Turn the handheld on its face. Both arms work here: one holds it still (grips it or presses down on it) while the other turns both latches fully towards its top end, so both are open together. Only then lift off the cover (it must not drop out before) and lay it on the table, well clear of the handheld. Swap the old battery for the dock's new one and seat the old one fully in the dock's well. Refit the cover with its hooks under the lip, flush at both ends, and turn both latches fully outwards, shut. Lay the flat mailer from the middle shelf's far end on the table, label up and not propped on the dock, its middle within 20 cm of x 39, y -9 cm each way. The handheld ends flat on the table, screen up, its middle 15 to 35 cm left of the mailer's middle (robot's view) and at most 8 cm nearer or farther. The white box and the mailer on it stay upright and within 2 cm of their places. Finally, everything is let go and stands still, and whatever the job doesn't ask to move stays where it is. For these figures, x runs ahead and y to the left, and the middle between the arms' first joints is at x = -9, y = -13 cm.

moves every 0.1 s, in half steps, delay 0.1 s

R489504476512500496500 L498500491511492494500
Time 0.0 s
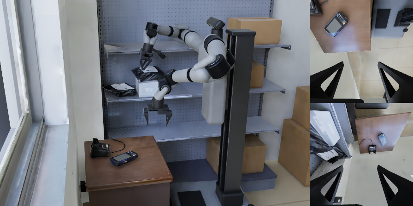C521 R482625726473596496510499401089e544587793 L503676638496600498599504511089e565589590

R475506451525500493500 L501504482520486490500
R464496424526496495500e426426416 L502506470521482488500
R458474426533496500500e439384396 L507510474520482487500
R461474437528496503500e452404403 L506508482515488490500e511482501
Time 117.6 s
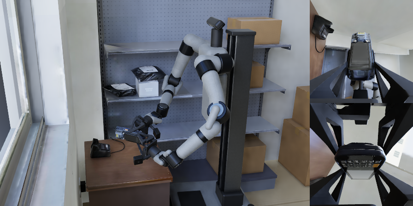C521 R470688631438531428505410457069e528648744 L478689629431466564505410458067e570643598

R500506500502500499460
R502504499502500499460
R502504499
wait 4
L500500500500500500524
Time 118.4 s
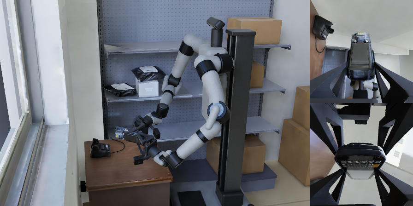C521 R470688630438531428505410457069e528648743 L478689629431466564505410458067e570643598

L500500500500500500524
L500500500500500500517
R502490496
R502490496
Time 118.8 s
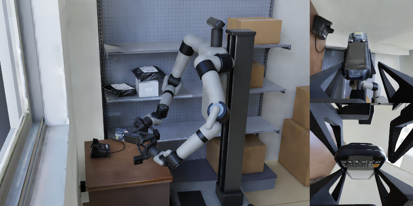C521 R469690631438533429504411455069e528648743 L478688629431466564505410458089e570643598

R502492496
R502494499
L516512485503500500500
L529520472
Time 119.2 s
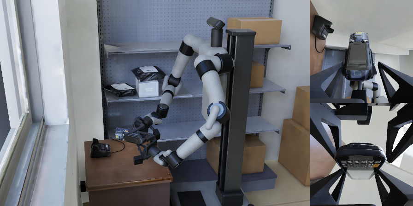C521 R470689631438533429504411455069e528648744 L479688628431465563506410456089e570643598

L538518460495504504500
L542506462489510509500
L533486464480514510500
L527476469473518511500
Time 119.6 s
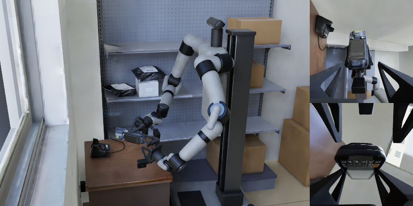C521 R470689631438533429504411455069e528648744 L486690622436466569508408462089e571640596

R508514507513498500490 L523466471470520513500
R514528515529498498490 L519464470471520515500
R515538519540498499490 L522468470470520513500
R510532520540498502490 L522470470470520513500
